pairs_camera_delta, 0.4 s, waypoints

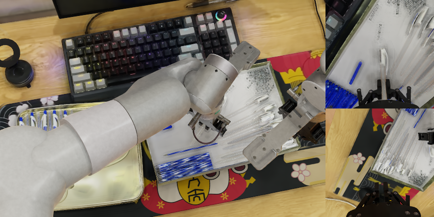R 247 40 984, 0 33 94, -68 -69 24, 8. L 91 30 1104, 5 26 96, 82 54 -19, 8. Camera 1075, 0 -33 -94

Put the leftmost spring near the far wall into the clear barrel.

R: position x=+0 y=-1 z=+0 rotation rx=-0.5 ry=-0.5 rz=-0.3 grip=-1 | L: position x=+0 y=-9 z=-17 rotation rx=+1.0 ry=+0.8 rz=+0.2 grip=-8
